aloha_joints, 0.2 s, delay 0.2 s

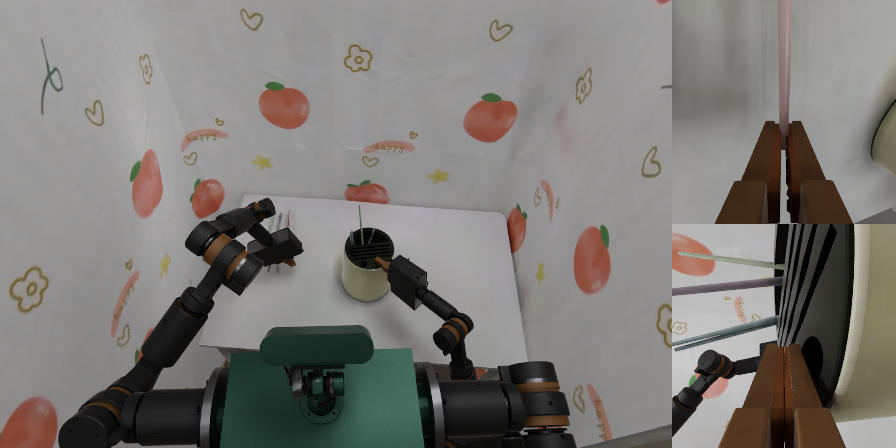R joints 95 -102 62 127 13 -59 -107, 420 -153 206, 74 65 -16, -12 -11 -99, 0. L joints -38 128 -92 78 -59 45 2, 507 113 58, 1 -37 -93, 12 -92 37, 2. Camera -144 -33 1207, 57 0 -82, -2 -100 -2
[-0.659, 2.228, -1.612, 1.364, -1.028, 0.789, 0.031, 0.02, 1.667, -1.776, 1.089, 2.210, 0.231, -1.029, -1.865, 0.00]

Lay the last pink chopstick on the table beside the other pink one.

[-0.620, 2.252, -1.592, 1.367, -0.901, 0.739, 0.172, 0.00, 1.667, -1.777, 1.089, 2.210, 0.229, -1.030, -1.865, 0.00]
